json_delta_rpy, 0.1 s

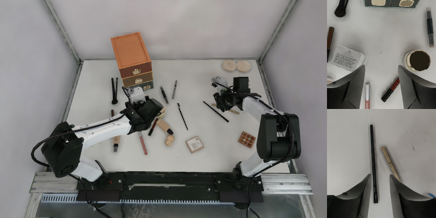R 372 -262 76, 54 35 -76, 64 -76 11, 29. L 302 136 132, 81 24 -53, 32 -95 6, 54. Camera -171 12 940, 51 2 -86, 1 -100 -1

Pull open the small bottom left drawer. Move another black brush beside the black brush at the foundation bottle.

{"right": {"position": {"x": -0.9, "y": 0.8, "z": -3.3}, "rotation": {"roll": 0.0, "pitch": 0.6, "yaw": 0.0}}, "left": {"position": {"x": 11.9, "y": 3.5, "z": -6.1}, "rotation": {"roll": 0.5, "pitch": -1.5, "yaw": 0.1}, "grip": 0.70}}
